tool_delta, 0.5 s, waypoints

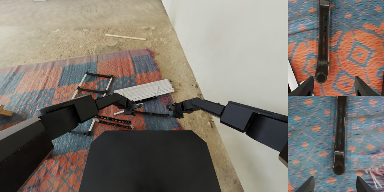R 206 679 232, -43 90 3, 8 0 100, 49. L -73 682 247, 42 91 -5, -9 -1 -100, 49. Base. Camera 771, 0 87 49, 100 0 0

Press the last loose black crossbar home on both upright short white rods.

R500500500500500500501 L500500500500500500501 B497513485
